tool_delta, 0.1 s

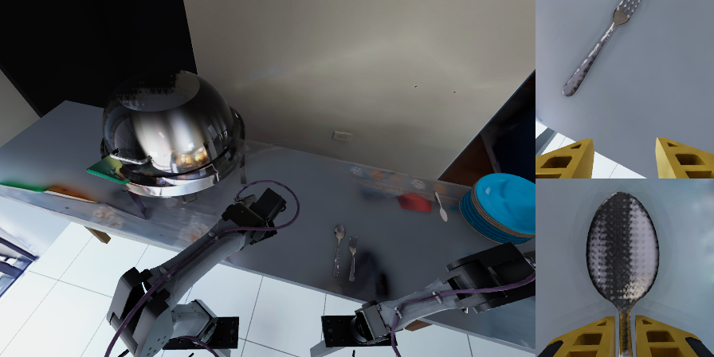R 677 830 241, 9 97 22, 84 5 -54, 8. L -9 692 363, 5 89 45, 93 -21 31, 36. Camera 850, 2 77 63, 100 -3 0

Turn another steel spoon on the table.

R511462494505510466492 L516432475502495481501
